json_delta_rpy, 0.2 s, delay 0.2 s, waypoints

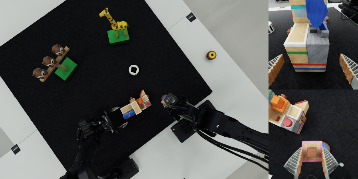R 179 -170 142, 47 22 -86, 33 -94 -6, 30. L 250 69 54, -6 -97 -25, -100 7 -2, 90. Camera 294 -49 833, 5 -3 -100, -57 -82 0

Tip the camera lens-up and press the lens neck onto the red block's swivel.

{"right": {"position": {"x": 17.5, "y": -36.3, "z": -5.0}, "rotation": {"roll": 0.9, "pitch": -2.0, "yaw": 0.6}, "grip": 0.10}, "left": {"position": {"x": -0.5, "y": 0.0, "z": -0.1}, "rotation": {"roll": 0.4, "pitch": 0.3, "yaw": 0.8}, "grip": 1.00}}
